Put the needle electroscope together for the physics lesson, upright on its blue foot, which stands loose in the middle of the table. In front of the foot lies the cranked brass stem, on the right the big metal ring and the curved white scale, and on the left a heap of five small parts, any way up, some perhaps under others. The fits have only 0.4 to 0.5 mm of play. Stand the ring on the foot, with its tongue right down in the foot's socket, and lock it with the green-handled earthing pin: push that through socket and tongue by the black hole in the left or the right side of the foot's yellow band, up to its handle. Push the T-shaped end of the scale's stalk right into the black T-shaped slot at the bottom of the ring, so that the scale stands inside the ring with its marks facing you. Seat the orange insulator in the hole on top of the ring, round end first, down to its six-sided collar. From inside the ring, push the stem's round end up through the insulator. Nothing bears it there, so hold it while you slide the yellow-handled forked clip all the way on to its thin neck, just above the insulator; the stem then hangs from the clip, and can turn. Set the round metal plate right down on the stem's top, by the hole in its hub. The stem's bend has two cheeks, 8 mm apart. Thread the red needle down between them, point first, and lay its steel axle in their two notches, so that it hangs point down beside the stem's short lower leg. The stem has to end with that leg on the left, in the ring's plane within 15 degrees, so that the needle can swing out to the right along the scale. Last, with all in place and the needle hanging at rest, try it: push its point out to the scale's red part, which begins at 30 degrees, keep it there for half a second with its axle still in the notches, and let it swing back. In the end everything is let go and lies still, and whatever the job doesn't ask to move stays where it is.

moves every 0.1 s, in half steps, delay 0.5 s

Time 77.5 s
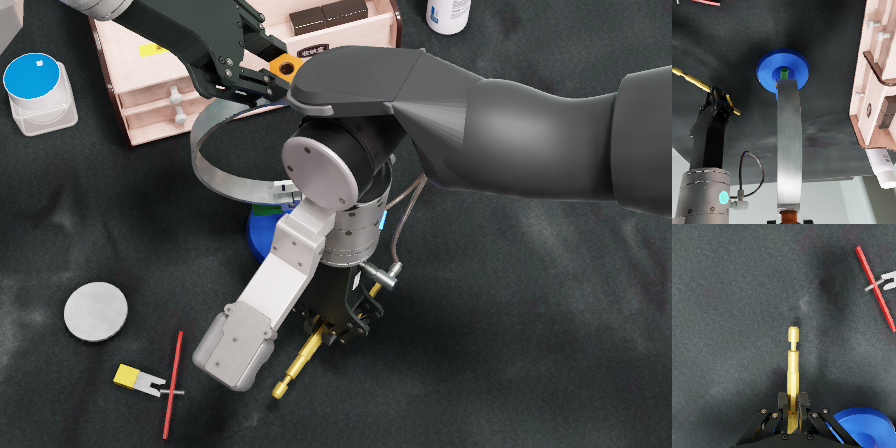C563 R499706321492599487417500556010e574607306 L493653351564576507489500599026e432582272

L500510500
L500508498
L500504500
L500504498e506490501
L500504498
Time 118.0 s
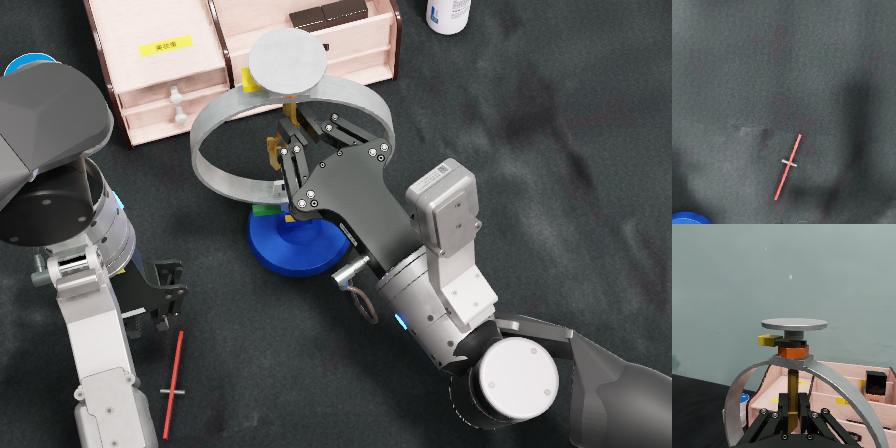C563 R492666352439480577578500562010e603651277 L465697319508600500402508480015e421588264

L507512497502516502500
L507510495502514500500
L507508495502514500500
L507504497500508500500
L504502499
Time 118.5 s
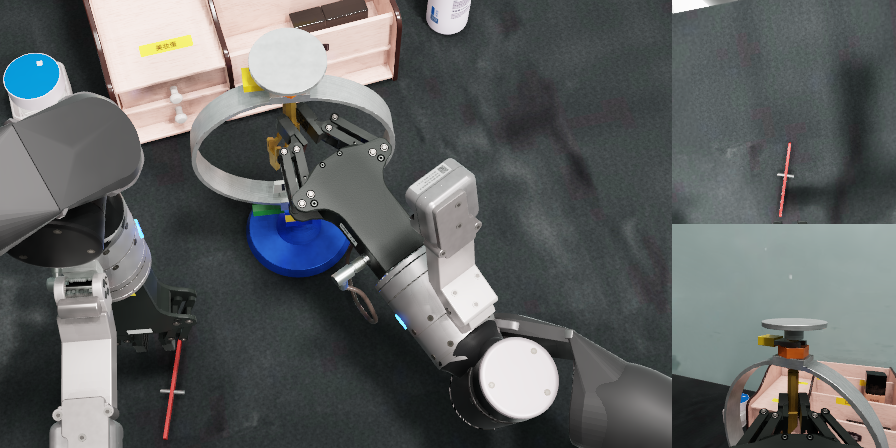C563 R492666352439480577578500562010e603651277 L466701317506600499400506499015e422591265

hold
hold
hold
L502512502500500502500
L504522501
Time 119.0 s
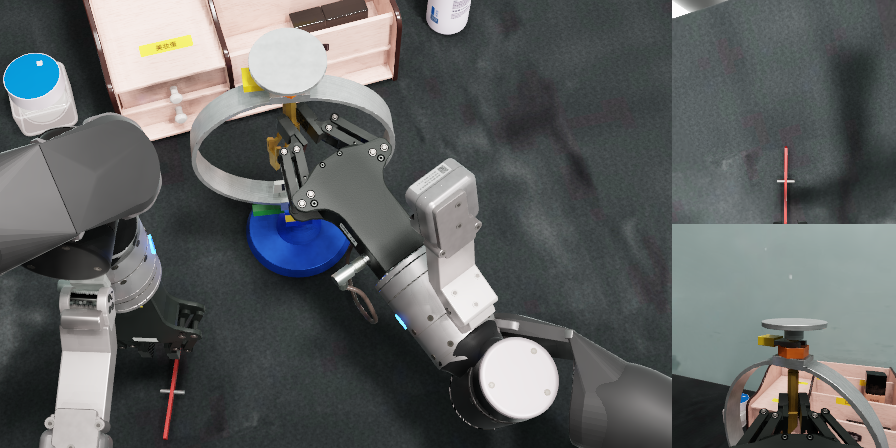C563 R492666352439480577578500562010e603651277 L467703316505600500400505508015e423592266

L504538499501500506500
L502552498501500508500
L501550496
L498542498
L498530500500500502493
L500522498500500502493
L500512500
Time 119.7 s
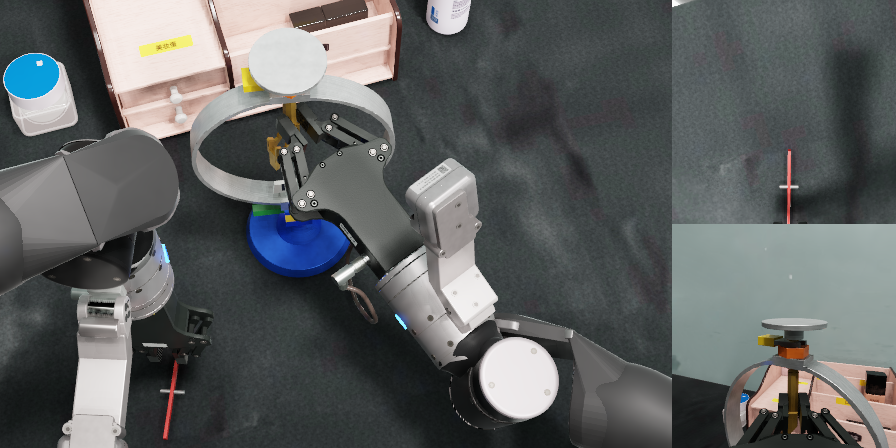C563 R492666352439480577578500562010e603651277 L468710317502600500400502508015e425595268

L498506500
L498504500502500500494
L498502500500500500494
hold
hold
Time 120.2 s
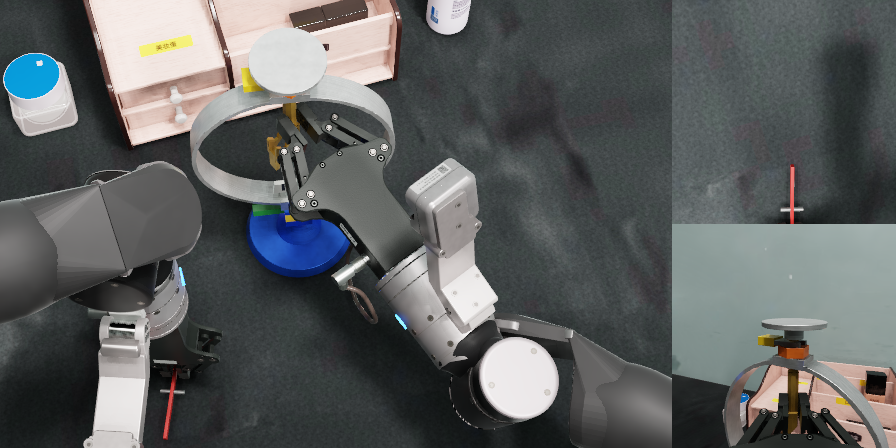C563 R492666352439480577578500562010e603651277 L468716316500600500400500508006e427599271

hold
hold
hold
hold
hold
